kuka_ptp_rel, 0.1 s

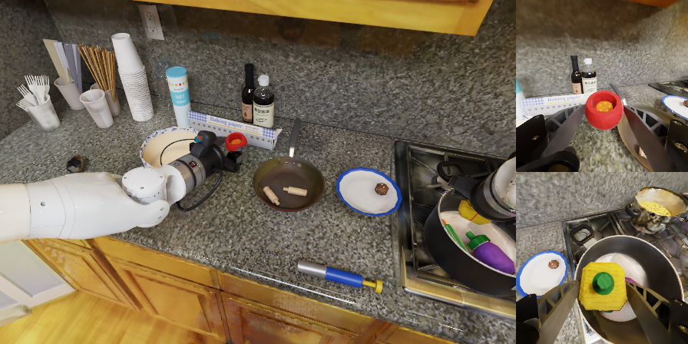R joints 50 -31 -41 -99 160 29 -66, 543 -377 189, 53 -25 -81, -44 -90 0, 58. L joints -29 -38 54 -100 -108 -19 13, 660 173 147, 90 -37 -23, -38 -92 1, 59. Camera 87 -15 668, 68 15 -72, 21 -98 0

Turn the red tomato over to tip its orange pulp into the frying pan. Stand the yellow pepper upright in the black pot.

R: PTP_REL {A1 -0.40, A2 -0.12, A3 -0.30, A4 1.63, A5 0.02, A6 -0.97, A7 -0.39}
R: GRIP(16.8)
L: PTP_REL {A1 1.81, A2 -2.17, A3 -1.10, A4 1.78, A5 -0.63, A6 -0.98, A7 -0.22}
L: GRIP(18.5)
